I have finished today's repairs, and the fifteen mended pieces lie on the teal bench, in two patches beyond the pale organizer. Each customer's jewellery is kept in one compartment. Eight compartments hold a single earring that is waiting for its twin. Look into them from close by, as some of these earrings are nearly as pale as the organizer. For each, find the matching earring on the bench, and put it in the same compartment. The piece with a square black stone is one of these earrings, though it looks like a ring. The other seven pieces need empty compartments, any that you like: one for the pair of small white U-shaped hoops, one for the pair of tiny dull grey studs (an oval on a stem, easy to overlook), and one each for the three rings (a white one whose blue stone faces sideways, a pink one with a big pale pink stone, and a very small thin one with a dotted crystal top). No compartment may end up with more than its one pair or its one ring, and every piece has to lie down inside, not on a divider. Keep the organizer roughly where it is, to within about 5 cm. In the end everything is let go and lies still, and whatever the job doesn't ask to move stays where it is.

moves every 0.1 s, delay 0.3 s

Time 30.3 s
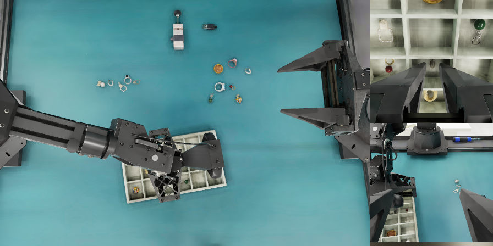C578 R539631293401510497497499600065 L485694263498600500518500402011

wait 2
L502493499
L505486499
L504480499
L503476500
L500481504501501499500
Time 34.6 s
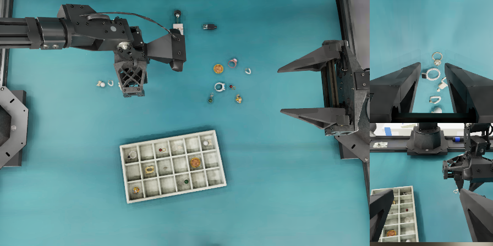C578 R539631293401510497497499600065 L467689319500600500508500400024

hold
hold
hold
L500505498
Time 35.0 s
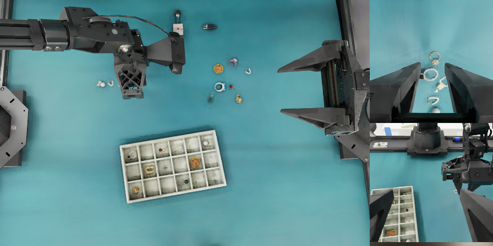C578 R539631293401510497497499600065 L466691318498600500508500400024

L500508497
L500510496
L500508497
L500507499
L500508500
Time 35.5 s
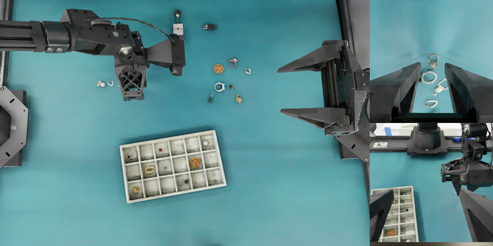C578 R539631293401510497497499600065 L466692318498600500508500400024

L500507500
L499506500
L500505501
L500503501
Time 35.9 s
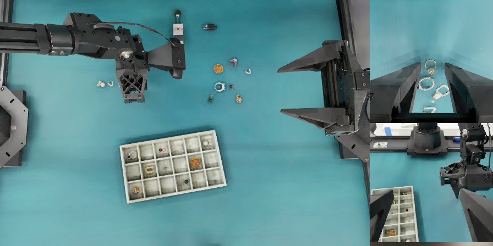C578 R539631293401510497497499600065 L466695317498600500508500400024

L500502501
hold
hold
hold
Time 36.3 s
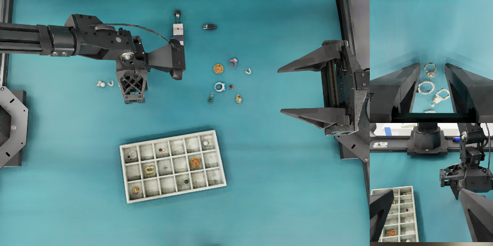C578 R539631293401510497497499600065 L466696317498600500508500400024

hold
hold
hold
L500501501499500500483
L500501501499500500483
L500501501500500500492
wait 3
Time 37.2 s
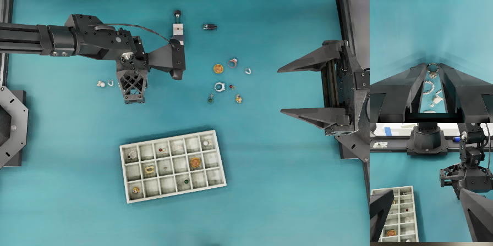C578 R539631293401510497497499600065 L466696317499600500508500400011

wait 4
L502493501
L505484503
L505475503
L507467503
L507468498
L508473493501498497500
L509479480501498497500
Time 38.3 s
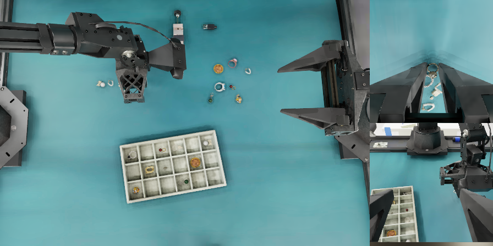C578 R539631293401510497497499600065 L466692317495600499508499400011

L512481468501498497500
L511484472501499497500
L509487470500499497500
L509489468500498497500
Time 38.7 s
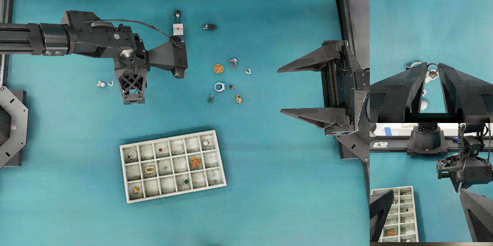C578 R539631293401510497497499600065 L467688313495600499511499401011

L509489465501498497500
L508492460
L509491460500499498500
L509491462500499498500
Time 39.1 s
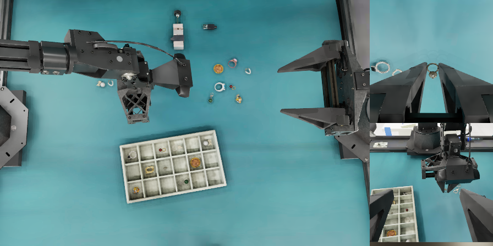C578 R539631293401510497497499600065 L469686302496600499513500401011

L509493462500498498500
L510494461500498497500
L511495462
L510497466500498498500
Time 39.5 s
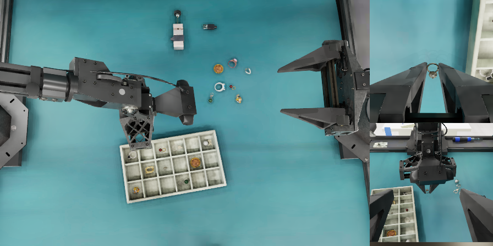C578 R539631293401510497497499600065 L471685286496600500515500401011

L509498472500497498500
L507497482
L507502492
L506506498
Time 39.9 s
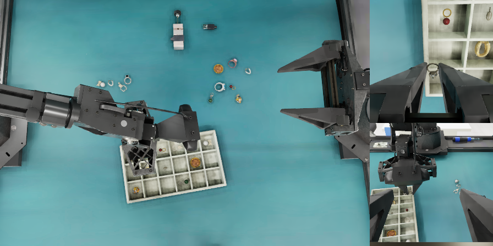C578 R539631293401510497497499600065 L473686275497600500517500401011

L506505500
L504506500
L503507500
L502507500
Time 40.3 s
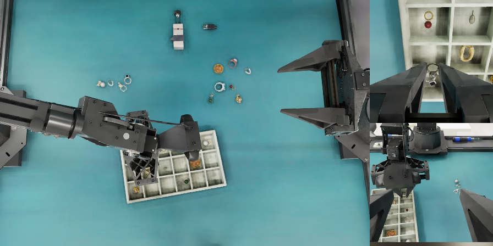C578 R539631293401510497497499600065 L474688271497600500517500402011

L501506501
L501506502
L500507503
L501505503
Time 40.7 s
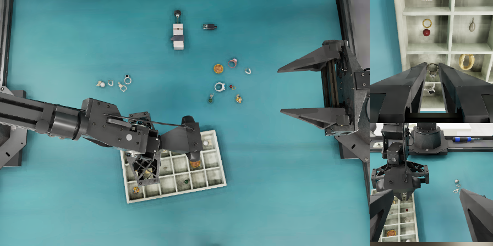C578 R539631293401510497497499600065 L475691271498600500517500402011

L501502503
L500500503
L501499503
L501498503
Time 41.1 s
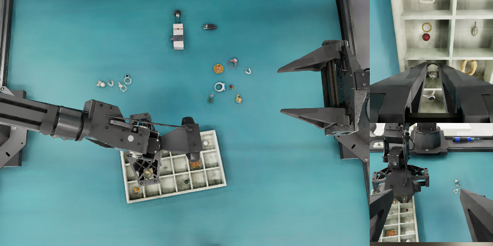C578 R539631293401510497497499600065 L475693271498600500517500402011

L501498503
L501498502
hold
hold
hold
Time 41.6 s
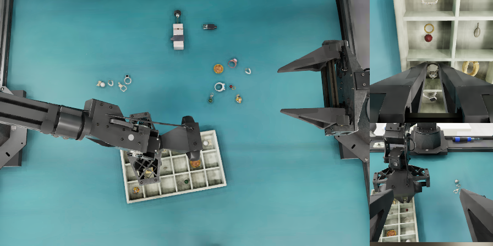C578 R539631293401510497497499600065 L475693272498600500518500402011

hold
L500499500500500500506
L500499500500500500506
hold
hold
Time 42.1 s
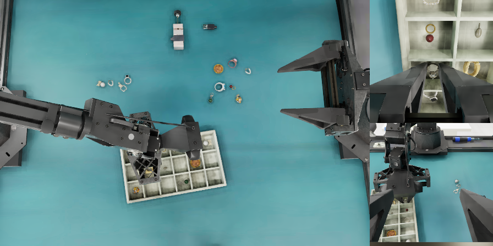C578 R539631293401510497497499600065 L475693272498600500518500402011

hold
hold
L503492499
L507485499
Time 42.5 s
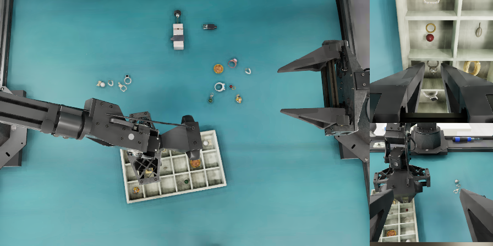C578 R539631293401510497497499600065 L475693272498600500518500402015

L507478499
L506473499
L502480503500503498500
L499486507500505498500
L491493518500506499510
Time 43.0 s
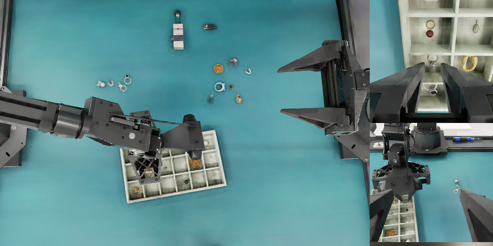C578 R539631293401510497497499600065 L475689272496600500518501402015

L482496528500507500510
L485499523500504500506
L484499524500503499500
L480501526500505500500
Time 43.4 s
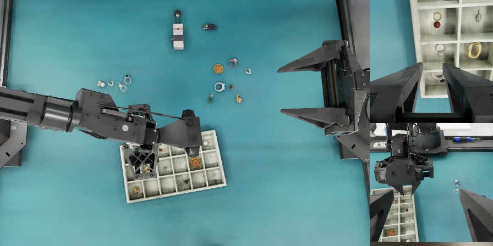C578 R539631293401510497497499600065 L473685276498600500512500401022

L480501528500505500500
L479501531500504500500
L477502531500504500500
L478502528500504500500
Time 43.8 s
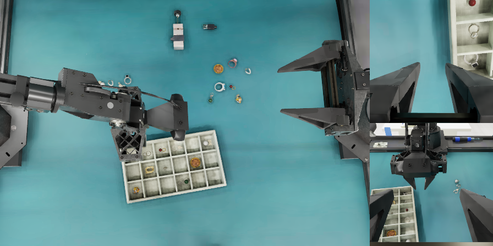C578 R539631293401510497497499600065 L466684286498600500505500400025

L478503530500504500500
L477503531500505500500
L478503529500504501500
L478503529500504501500
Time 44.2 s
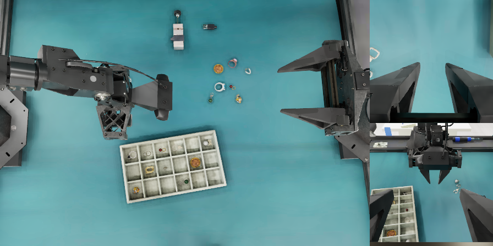C578 R539631293401510497497499600065 L460684296499600500501500400025

L478504528500504501500
L480504526499504501500
L485504517
L488504513499503500500
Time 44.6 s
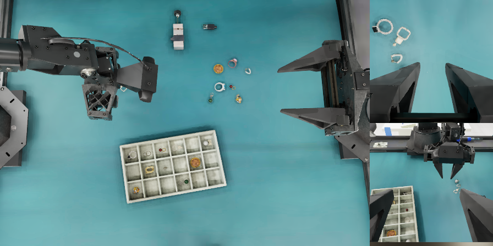C578 R539631293401510497497499600065 L452684307499600500495500400025

L489506511500504500500
L490506511500504501500
L493505507
L496508502
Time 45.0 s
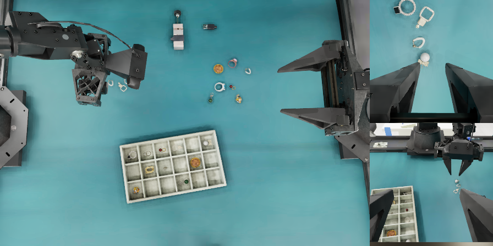C578 R539631293401510497497499600065 L447685314499600500490500400025

L497511499
L498512498
L497513498
L498513497
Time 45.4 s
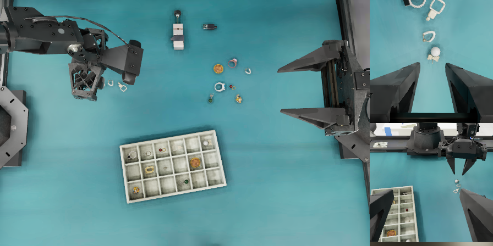C578 R539631293401510497497499600065 L446685317499600500488500401025

L497514496
L497514495
L498511496
L498509496
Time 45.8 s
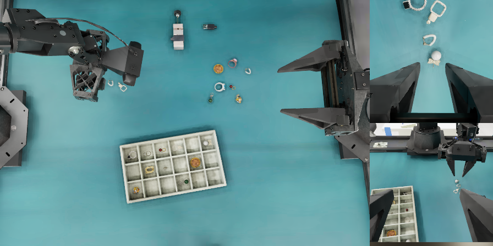C578 R539631293401510497497499600065 L446687317500600501488501401025

L497508496
L497507496
L497507496
L498506497
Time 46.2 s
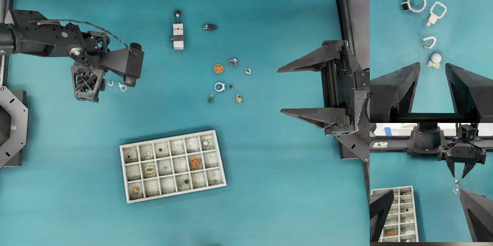C578 R539631293401510497497499600065 L446689317500600501488501401025

L499503497
L499502498
hold
hold
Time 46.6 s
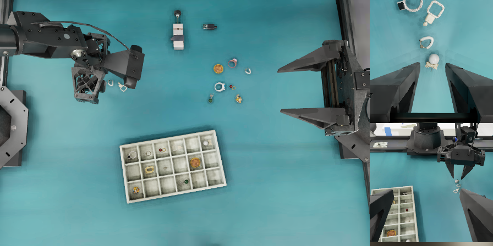C578 R539631293401510497497499600065 L445690316498600500487500401025

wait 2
L500504501
L500507501
L499509501
L499506500
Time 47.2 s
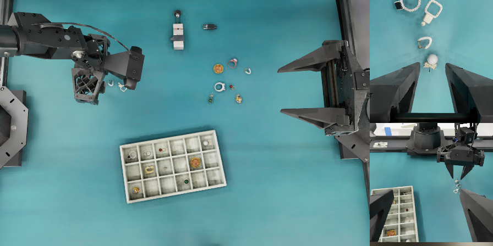C578 R539631293401510497497499600065 L445691316498600500487500401025

L499506501
L499508501
L500507501
L499506500
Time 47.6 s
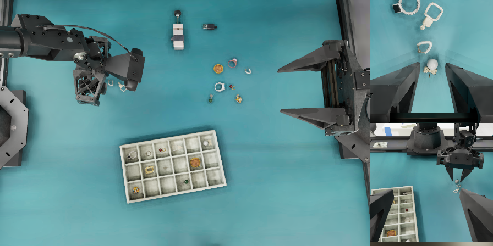C578 R539631293401510497497499600065 L445693316498600500487500401025

L499505500
L499504500
L499502500
hold
